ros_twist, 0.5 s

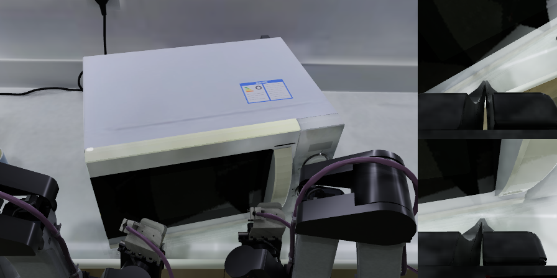R 206 -124 17, 99 1 -15, 1 -100 2, 0. L 154 67 38, 93 -34 -16, -35 -93 -6, 0. Camera -255 -13 714, 73 -2 -68, -1 -100 2

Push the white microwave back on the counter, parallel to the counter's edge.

right_twist: {linear: {x: 0.014, y: -0.028, z: 0.003}, angular: {x: 0.04, y: -0.07, z: -0.14}}
right_gripper: {position: 0.000}
left_twist: {linear: {x: 0.004, y: 0.022, z: -0.021}, angular: {x: 0.03, y: -0.02, z: 0.01}}
left_gripper: {position: 0.000}
